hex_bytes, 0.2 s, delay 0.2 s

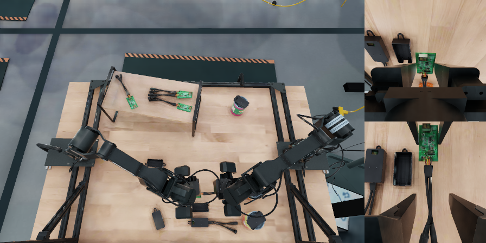R 147 920 136, -49 87 0, -3 -1 100, 33. L 48 960 131, 54 84 2, -4 0 100, 29. Camera 1027, 1 91 42, 100 -1 0

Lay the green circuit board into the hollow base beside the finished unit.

80080080080080080099D7FA805812801800809FFF
